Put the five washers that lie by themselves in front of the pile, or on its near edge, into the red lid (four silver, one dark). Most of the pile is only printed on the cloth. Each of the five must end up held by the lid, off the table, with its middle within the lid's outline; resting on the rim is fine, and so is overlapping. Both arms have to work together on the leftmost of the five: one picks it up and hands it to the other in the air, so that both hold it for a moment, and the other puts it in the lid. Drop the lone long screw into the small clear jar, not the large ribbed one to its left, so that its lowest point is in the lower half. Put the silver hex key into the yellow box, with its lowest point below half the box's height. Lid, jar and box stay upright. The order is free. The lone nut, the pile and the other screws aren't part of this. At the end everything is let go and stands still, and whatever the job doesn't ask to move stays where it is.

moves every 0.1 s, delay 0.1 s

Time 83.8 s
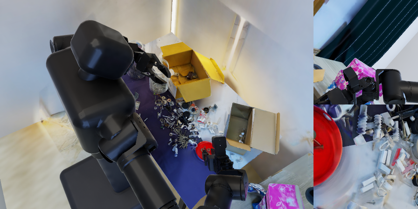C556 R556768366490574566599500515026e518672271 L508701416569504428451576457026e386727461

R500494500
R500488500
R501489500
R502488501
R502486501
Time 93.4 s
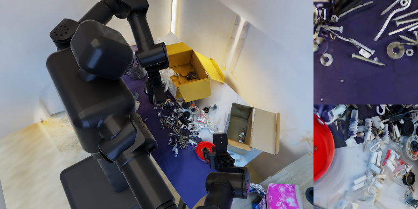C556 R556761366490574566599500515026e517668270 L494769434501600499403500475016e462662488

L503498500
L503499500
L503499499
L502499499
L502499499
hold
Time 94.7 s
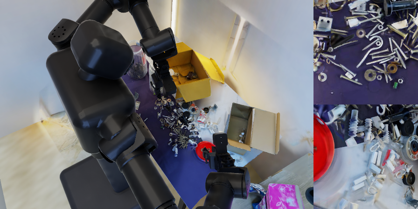C556 R556761366490574566599500515026e517668270 L506742427505600495406503466016e464651485

L507478493e500490496
L502495499
hold
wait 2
L501500501e499501501
L508500502498499499490e499504502
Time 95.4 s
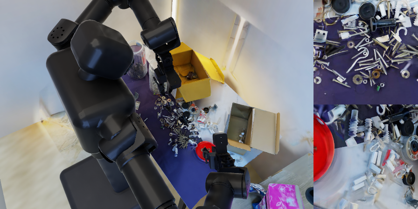C556 R556761366490574566599500515026e517668270 L508736425506600494406504465016e463647484

L519500503496498498490e498507504
L526500506495496498490e498511505
L532499510495495498490e498514506
L535499515494494498490e497517507
L536499521494494498490e496518508
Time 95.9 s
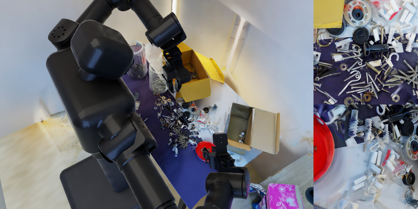C556 R556761366490574566599500515026e517668270 L522735429511599487409504459016e463651486

L534500528495493499490e495519508
L530502533497493500490e495519507
L526504537498493500490e494519507
L520505540498494501490e493518507
L514506541499494501490e492517507
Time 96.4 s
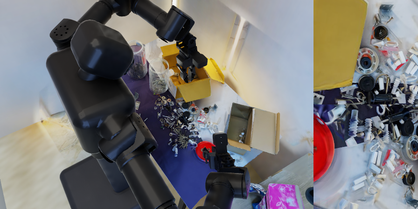C556 R556761366490574566599500515026e517668270 L537735446513598483413503450016e460660489

L508507538500494502490e493515505
L504507531500496503490e495512504
L502506525500497502490e496509503
L500504516e497506502
L499502506e499503501
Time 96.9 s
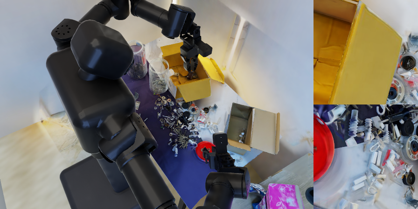C556 R556761366490574566599500515026e517668270 L540737461511598485417501444016e458666491

hold
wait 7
L503518499e504509497
L507558496e510529491
L505592491e513545485
L497584489e510541486
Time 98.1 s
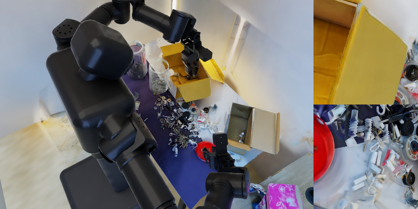C556 R556761366490574566599500515026e517668270 L543761459512598485417502444016e459673489

L495542493e505520492
L499509498
hold
hold
hold
L501499500501499500514
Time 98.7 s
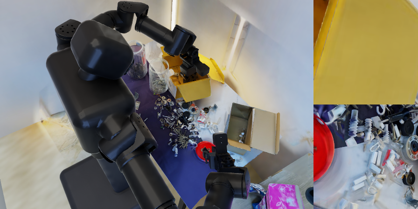C556 R556761366490574566599500515026e517668270 L542767458511598484417501444016e461680487

L501500500501500500511
L500500499500500500509
hold
hold
hold
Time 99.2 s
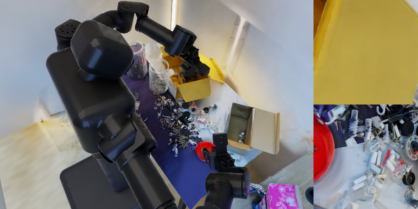C556 R556761366490574566599500515026e517668270 L542767458511598485417501444025e461678488

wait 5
L500482503e499491503
L499441508e494471510
L498407511e489455514
L499417509e490460511
L500460504e495481505
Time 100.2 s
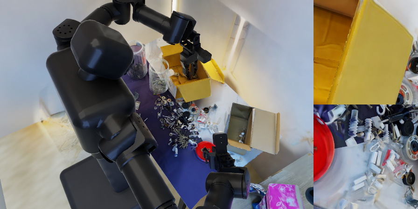C556 R556761366490574566599500515026e517668270 L540739461511598485417501444025e459669491

L500491502
hold
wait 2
R496500505502501501500e500501500
R485497520505503502500e501504501
R468494539509506505500e502508502
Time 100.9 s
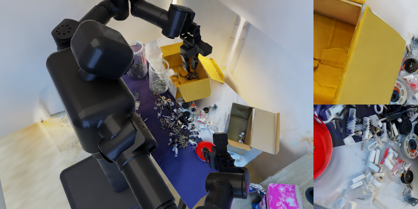C556 R555760369492572569599500512026e518669270 L540738461511598485417501444025e458666491

R452490551512508508500e503511503
R442487553512509511500e503512504
R438484548510510512500e504511505
R439482540507510512500e505509505
R444483530505508512500e505507505
